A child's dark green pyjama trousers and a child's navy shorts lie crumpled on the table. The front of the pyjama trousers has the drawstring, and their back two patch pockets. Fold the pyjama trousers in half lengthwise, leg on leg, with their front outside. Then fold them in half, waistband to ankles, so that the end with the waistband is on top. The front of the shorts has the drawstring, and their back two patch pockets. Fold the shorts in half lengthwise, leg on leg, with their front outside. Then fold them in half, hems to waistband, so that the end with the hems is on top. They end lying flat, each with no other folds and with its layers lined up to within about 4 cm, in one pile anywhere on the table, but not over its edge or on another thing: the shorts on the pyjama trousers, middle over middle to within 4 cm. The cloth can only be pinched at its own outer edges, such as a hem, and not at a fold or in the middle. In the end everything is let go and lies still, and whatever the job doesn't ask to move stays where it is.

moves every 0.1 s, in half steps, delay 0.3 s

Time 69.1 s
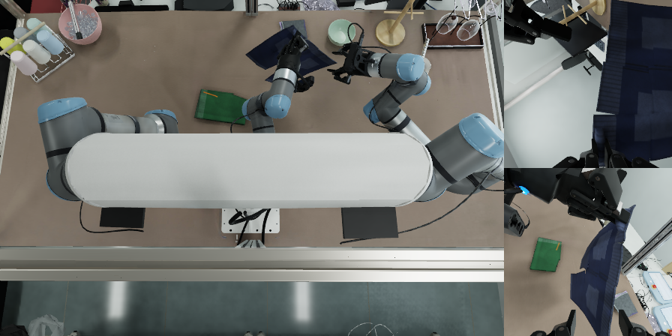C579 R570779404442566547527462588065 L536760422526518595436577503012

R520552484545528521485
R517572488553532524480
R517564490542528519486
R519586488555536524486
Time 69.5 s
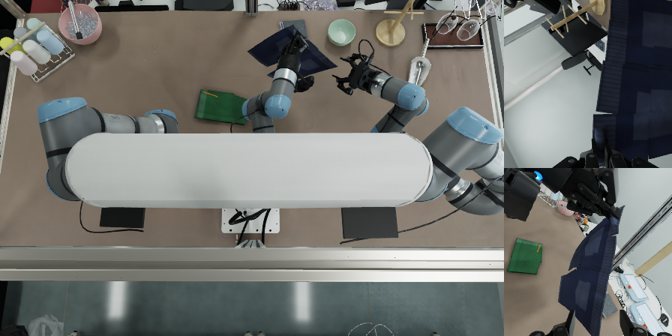C579 R575782401444551565540448575059 L536760422526518595436577503012

R523598487562540527486
R524612485572546530494
R524608485566544531500
R526600483558540528500
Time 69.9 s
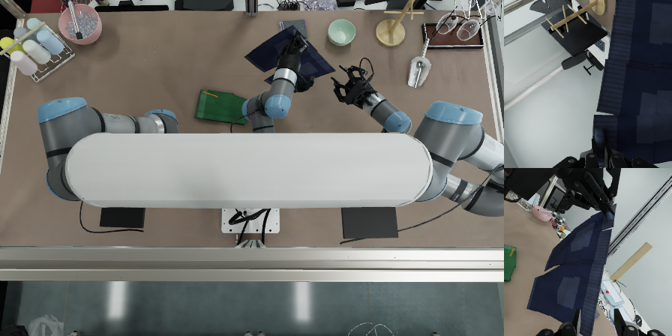C579 R576790400449530580553438557044 L536760422526518595436577503012

R522578485539530520500
R515554488521520512500
R509534493511512507500
R504518496504506504500
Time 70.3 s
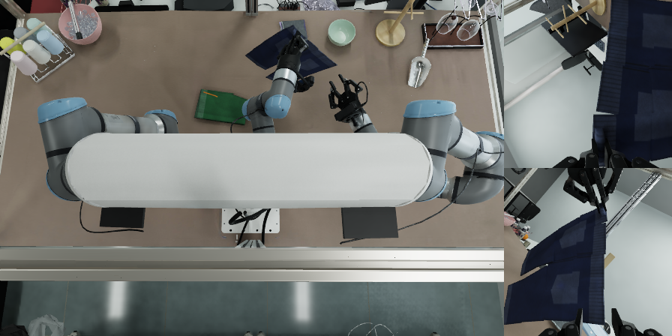C579 R578801399461499592569433528042 L536760422526518595436577503012

R500510498
R500506498
R498504498
hold
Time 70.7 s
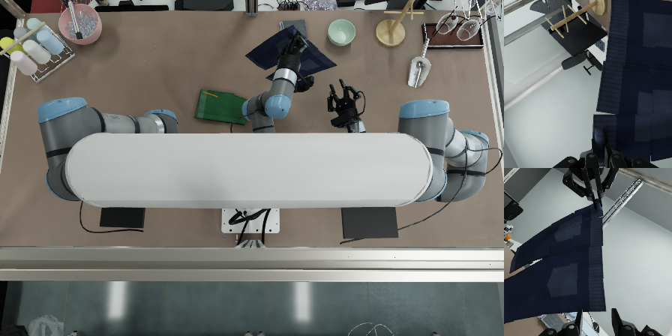C579 R580806398468491594573434519042 L536760422526518595436577503012

hold
hold
hold
hold
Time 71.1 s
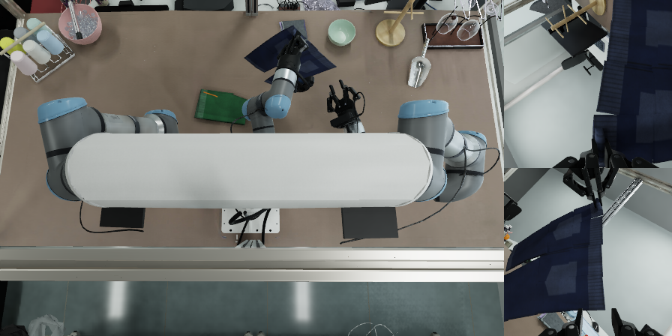C579 R580807398468491594573434518042 L536760422526518595436577503012

hold
hold
hold
hold
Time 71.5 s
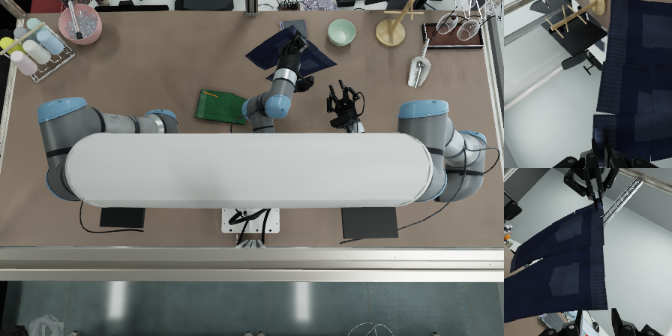C579 R580807398468491594573434518042 L536760422526518595436577503012

hold
hold
hold
hold
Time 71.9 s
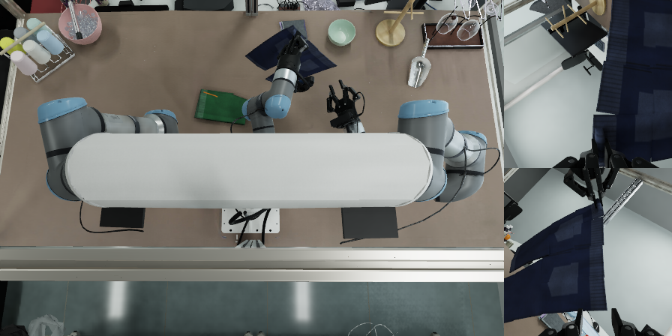C579 R580807398468491594573434519042 L536760422526518595436577503012

hold
hold
hold
hold
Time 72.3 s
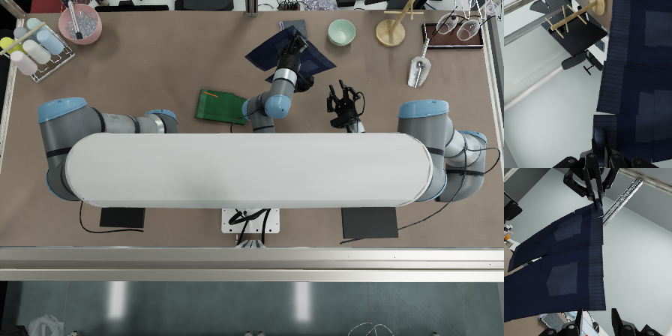C579 R580807398468491594573434519042 L536760422526518595436577503012

hold
hold
hold
hold
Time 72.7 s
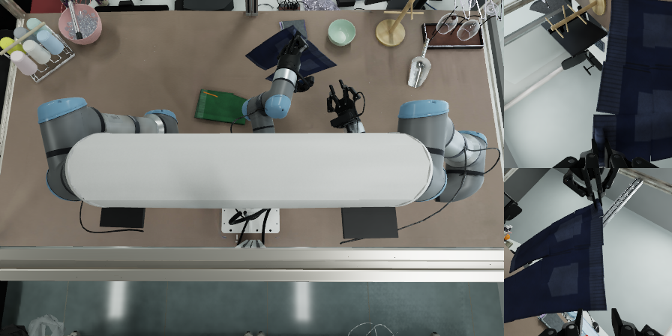C579 R580807398468491594573434518042 L536760422526518595436577503012

hold
hold
hold
hold
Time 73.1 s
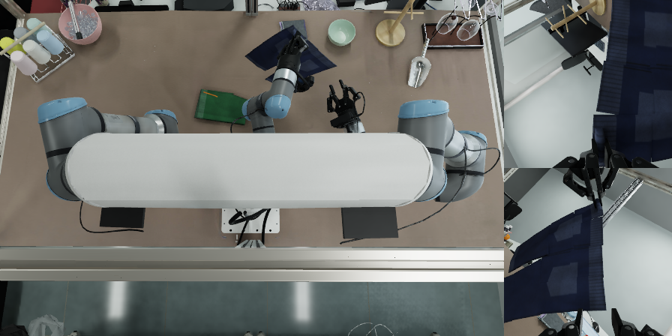C579 R580807398468491594573434518042 L536760422526518595436577503012

hold
hold
hold
hold
hold
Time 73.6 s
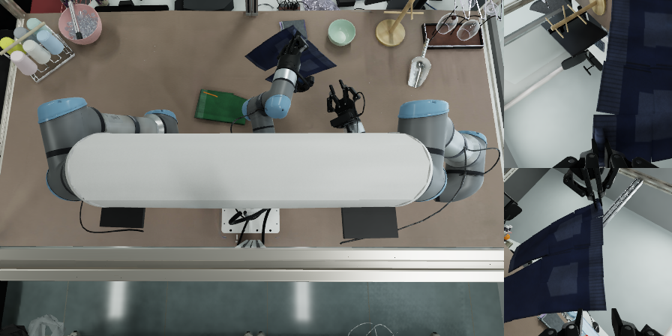C579 R580807398468491594573434518042 L536760422526518595436577503012

hold
hold
hold
hold
hold
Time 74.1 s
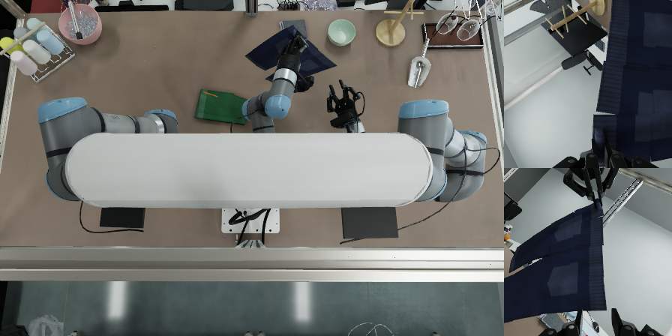C579 R580807398468491594573434518041 L536760422526518595436577503012

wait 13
R495494525500510496500
R489490548499518494500
R481482581501532488500
R476476607500542486500
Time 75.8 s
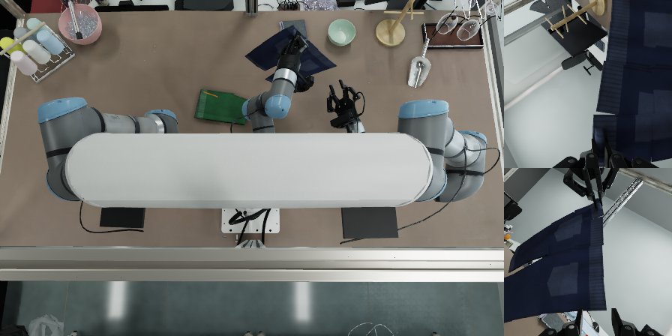C579 R580807398468491594573434518041 L536760422526518595436577503012

R476476607501540488500
R479478599501534490500
R487482580501524494500
R491488563502514496500
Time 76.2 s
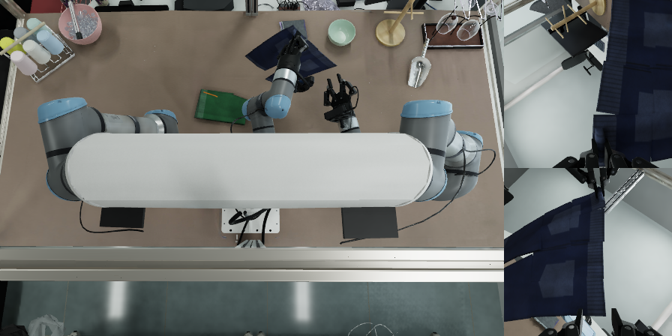C579 R578806406478492597572431511041 L536760422526518595436577503012

R496492549502508496500
R497494541
R497496529
R498498518
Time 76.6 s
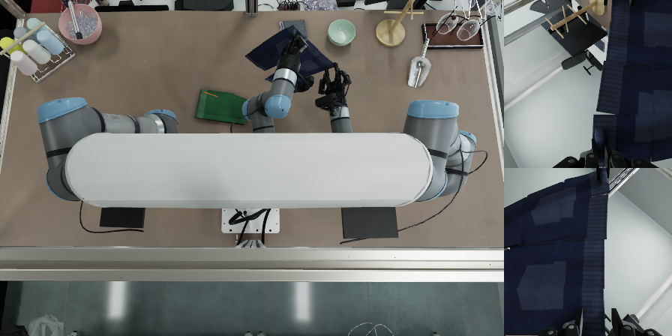C579 R576803416489493599570429503041 L536760422526518595436577503012

R499498512500500500460
R501500506500500500460
R500500504500500500460
hold
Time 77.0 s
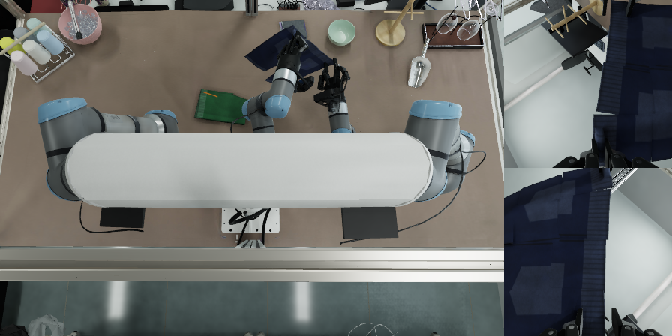C579 R575803420490492599570428502041 L536760422526518595436577503012

R500500500500500500468
R500500498500500500483
R500500498500500500488
R500500498500500500488
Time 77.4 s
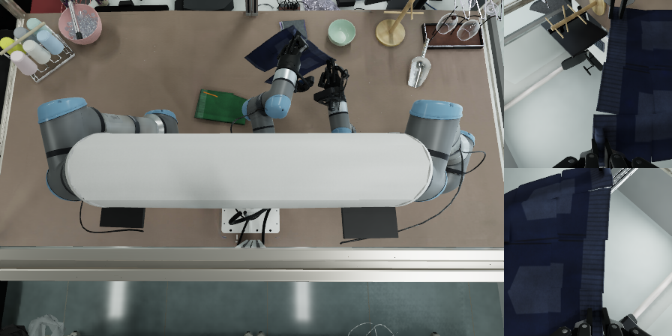C579 R575803421490492599569428502014 L536760422526518595436577503012

R500500498500500500488
hold
hold
hold
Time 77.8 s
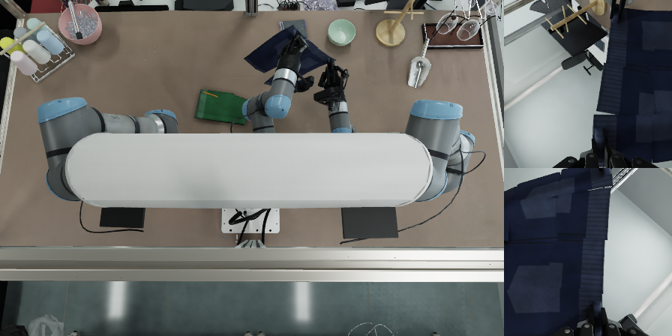C579 R575803421490492599569428502012 L536760422526518595436577503012

hold
hold
hold
hold
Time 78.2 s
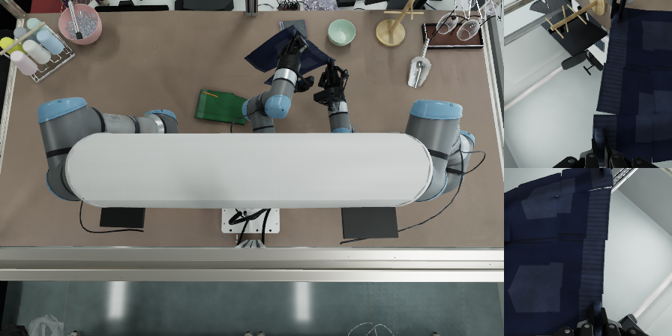C579 R575803421490492599569428502012 L536760422526518595436577503012

hold
hold
hold
hold
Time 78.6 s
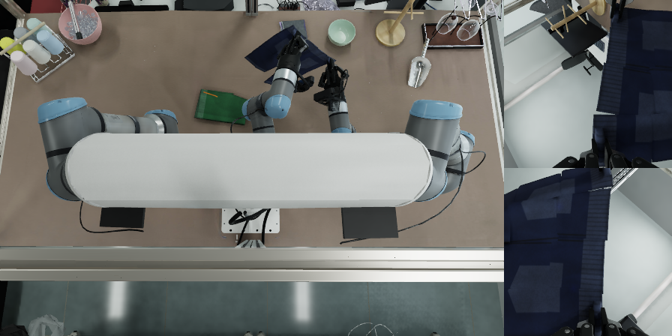C579 R575803421490492599569428502012 L536760422526518595436577503012

R500500498500500502490 L500500498
R502500500496498500490 L500502498498498500490
R504500500492494499490 L498504500494496499490
R508496499485488496490 L494508499486490500490
R512494499479484492490 L490512499480486498490
